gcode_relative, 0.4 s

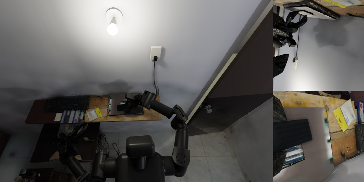R 526 115 35, 12 66 -74, 99 -17 1, 67. L 332 403 160, 75 -63 18, 2 30 96, 41. Camera -91 2 1206, 56 0 -83, -3 -100 -2

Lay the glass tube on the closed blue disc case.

T1 G91 G1 X0.2 Y-1.0 Z5.3 A0.0 B0.3 C0.3 S82.1
T2 G91 G1 X0.0 Y0.0 Z0.0 A0.0 B0.0 C0.0 S41.6
